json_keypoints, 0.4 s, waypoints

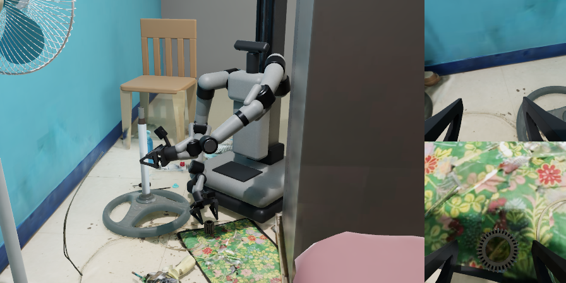R 349 54 59, 19 68 -71, 96 -27 0, 75. L 612 -37 409, 48 -84 -26, -87 -48 -7, 60. Camera 1560 1132 1021, -71 -62 -34, -66 75 0
{"right": {"points": [326.3, -26.9, 145.0, 303.5, 67.0, 59.5, 394.7, 41.3, 59.4]}, "left": {"points": [554.7, 63.6, 440.9, 577.1, -56.1, 406.4, 647.4, -17.5, 411.8]}}

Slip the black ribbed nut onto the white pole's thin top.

{"right": {"points": [327.5, -26.7, 112.9, 305.0, 68.0, 28.0, 396.6, 42.2, 28.4]}, "left": {"points": [554.8, 63.6, 441.0, 576.4, -56.5, 406.5, 648.0, -17.3, 411.9]}}
